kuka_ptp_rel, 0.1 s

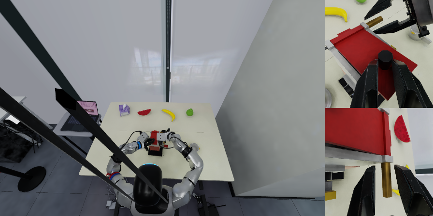R joints -78 -50 50 3 16 27 39, 402 -33 188, 59 57 -56, 72 -7 69, 24. L joints -64 53 -16 -14 -90 70 7, 331 30 208, 53 -71 -46, -76 -64 11, 16. Camera -76 -66 1005, 67 3 -74, 1 -100 -3

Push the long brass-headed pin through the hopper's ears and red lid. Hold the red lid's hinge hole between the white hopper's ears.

R: PTP_REL {A1 0.01, A2 -0.04, A3 -0.01, A4 -0.18, A5 0.04, A6 0.17, A7 -0.04}
R: GRIP(23.5)
L: PTP_REL {A1 2.11, A2 0.22, A3 0.30, A4 -2.41, A5 1.77, A6 -1.89, A7 -0.14}
L: GRIP(0.0)
